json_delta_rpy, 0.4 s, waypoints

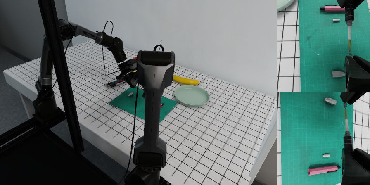R 340 -45 101, 36 42 -83, 91 6 42, 13. L 343 59 89, -1 -55 -84, -100 1 0, 5. Camera -351 -530 668, 64 51 -56, 63 -78 1

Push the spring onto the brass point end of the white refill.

{"right": {"position": {"x": -0.1, "y": 6.2, "z": -0.5}, "rotation": {"roll": -0.3, "pitch": 0.2, "yaw": 0.2}, "grip": 0.00}, "left": {"position": {"x": -0.2, "y": 0.3, "z": 0.7}, "rotation": {"roll": 0.3, "pitch": -0.6, "yaw": 0.2}, "grip": 0.00}}
